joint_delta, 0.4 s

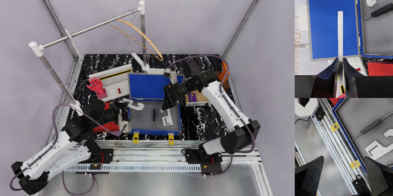R joints 24 82 85 -70 -44 -9, 199 -85 248, -3 74 -67, 66 -49 -57, 76. L joints -46 37 43 -30 11 71, 187 114 256, 49 -78 -38, -52 9 -85, 7. Camera -171 12 947, 50 0 -86, 0 -100 0

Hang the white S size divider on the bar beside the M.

R419420453492579473501 L578395430643457408493
